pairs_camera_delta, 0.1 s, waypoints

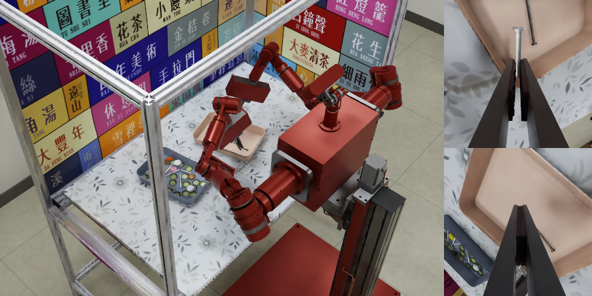R 54 -143 2438, -38 70 61, 91 17 37, 0. L 71 -7 2361, 29 50 81, 74 -65 14, 4. Camera 1759, 0 -70 -71

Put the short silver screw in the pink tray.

R: position x=+1 y=+0 z=+1 rotation rx=+0.2 ry=+0.0 rz=+0.1 | L: position x=+20 y=+14 z=+36 rotation rx=+0.5 ry=+0.1 rz=-0.2 grip=-4
